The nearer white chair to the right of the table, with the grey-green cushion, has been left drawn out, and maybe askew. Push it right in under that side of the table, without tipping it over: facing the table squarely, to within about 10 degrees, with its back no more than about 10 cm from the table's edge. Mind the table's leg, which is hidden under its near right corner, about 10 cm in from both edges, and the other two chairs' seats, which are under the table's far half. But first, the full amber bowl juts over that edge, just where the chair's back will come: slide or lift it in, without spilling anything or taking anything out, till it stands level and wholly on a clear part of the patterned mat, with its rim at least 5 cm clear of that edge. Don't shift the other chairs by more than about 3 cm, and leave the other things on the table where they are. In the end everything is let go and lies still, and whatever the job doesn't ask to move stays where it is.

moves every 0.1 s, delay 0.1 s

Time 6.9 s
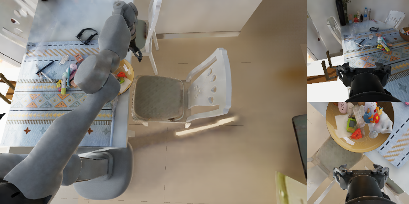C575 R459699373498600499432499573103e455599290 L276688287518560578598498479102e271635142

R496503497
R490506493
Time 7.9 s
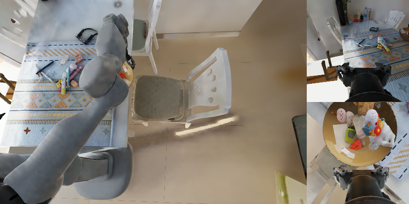C575 R446704362498600500432499573103e464592284 L276688287518560578598498479102e271635142

R474501476498498502500
R473501474
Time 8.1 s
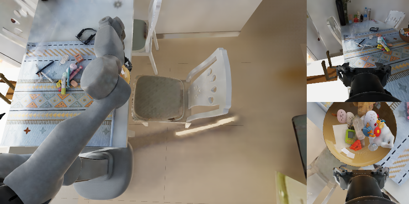C575 R441704358497600499431499572103e466590283 L276688287518560578598498479102e271635142

R473500474498499502500
R473500474498499502500
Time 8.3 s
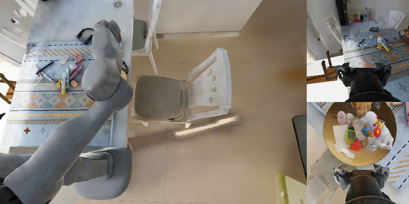C575 R436704353496600498431499572103e467589281 L276688287518560578598498479102e271635142

R474500474498500502500
R472500474
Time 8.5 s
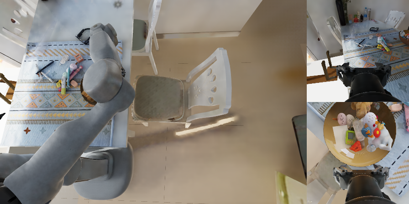C575 R431704348495600497431499573103e469588280 L276688287518560578598498479102e271635142

R473500474498499502500
R472500474
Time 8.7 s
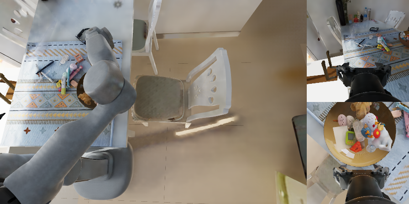C575 R426704343494600495431499573103e470587279 L276688287518560578598498479102e271635142

R473500474499499502500
R473499475
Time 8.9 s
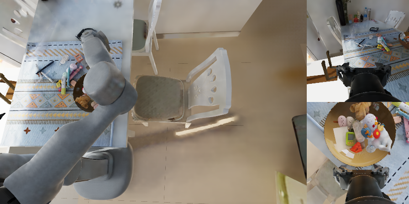C575 R421704339493600495431499573103e471587278 L276688287518560578598498479102e271635142

R477499479499499502500e499493500
R483499486e498494501
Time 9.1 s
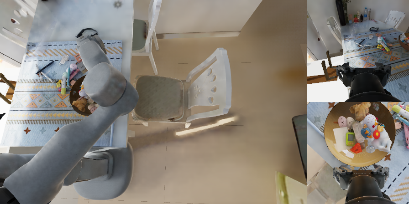C575 R417704334492599494431498573103e471586278 L276688287518560578598498479102e271635142

R489500489
R488500488
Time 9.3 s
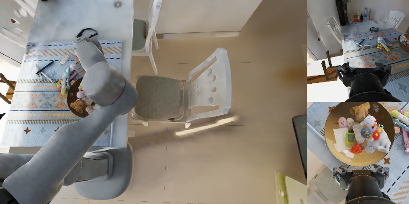C575 R415704333492600494431499573103e471585278 L276688287518560578598498479102e271635142

R488500488
R491500491
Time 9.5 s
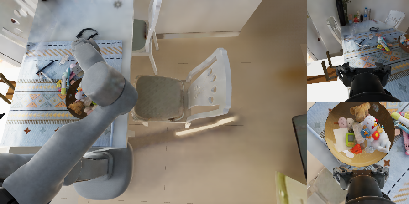C575 R413704331492600494431499572103e471585278 L276688287518560578598498479102e271635142

R493500493
R493500494
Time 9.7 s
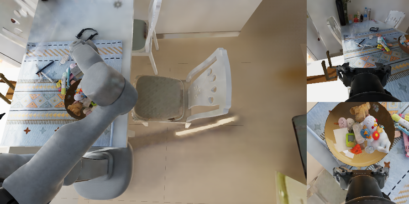C575 R412704330492600494431499572103e471584278 L276688287518560578598498479102e271635142

R493500494
R493500494
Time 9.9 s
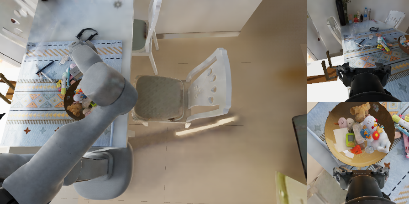C575 R411704329492600494431499572103e471584278 L276688287518560578598498479102e271635142

R494500495
R495500495
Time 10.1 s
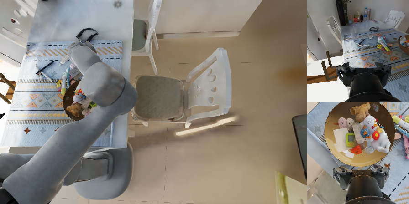C575 R410704328492600494431499572103e471584278 L276688287518560578598498479102e271635142

R494500495
R495500497
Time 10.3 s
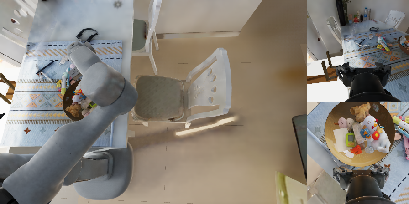C575 R409704327492600494431499572103e471584278 L276688287518560578598498479102e271635142

R497500498
R497499499
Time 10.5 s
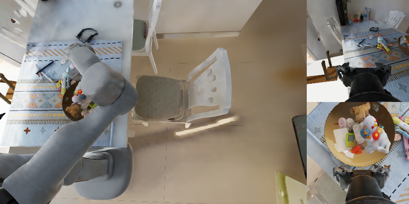C575 R409704327492599494431499572103e471584278 L276688287518560578598498479102e271635142

R498499499
R498500499
R498500499
R498500499
R498500499
hold
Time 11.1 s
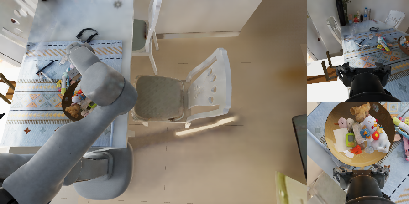C575 R409704327492599494431499572103e471584278 L276688287518560578598498479102e271635142

hold
hold
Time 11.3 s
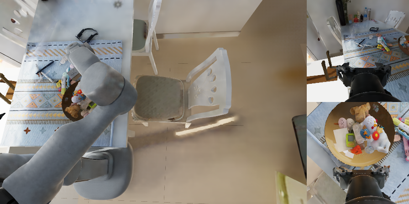C575 R409704327492599494431499572103e471584278 L276688287518560578598498479102e271635142

hold
R503499502
R505498505
R513495511499501500500
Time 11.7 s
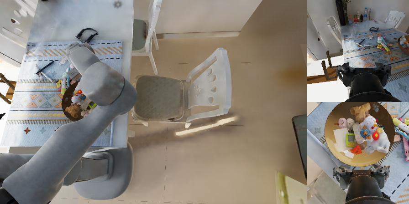C575 R409704327491599494430498572103e471584278 L276688287518560578598498479102e271635142

R519493515500502500500
R527484517502506501500
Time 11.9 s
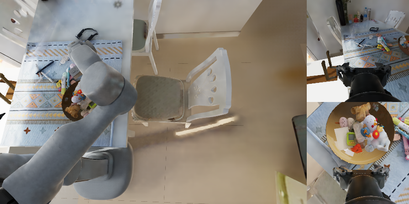C575 R412702330491599493431499572103e472584277 L276688287518560578598498479102e271635142

R531477514502509502500
R535468511504514504500
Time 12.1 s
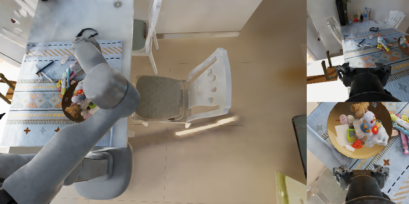C575 R418698332489599495435497576103e475582273 L276688287518560578598498479102e271635142

R536462507505517506500
R539464503504518506500
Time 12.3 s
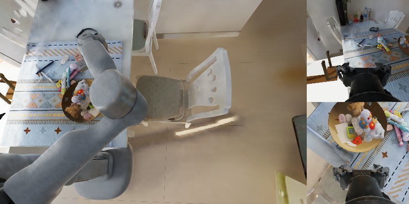C575 R425691333485599500446492584103e481581266 L276688287518560578598498479102e271635142

R540468501504518506500
R539479499504516505500
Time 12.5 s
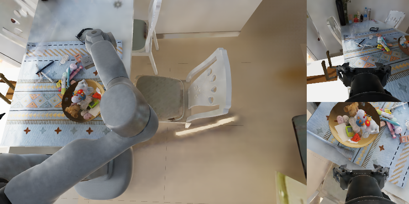C575 R433684333481598504457488590103e487580257 L276688287518560578598498479102e271635142

R537487499504515505500
R530492498503512504500
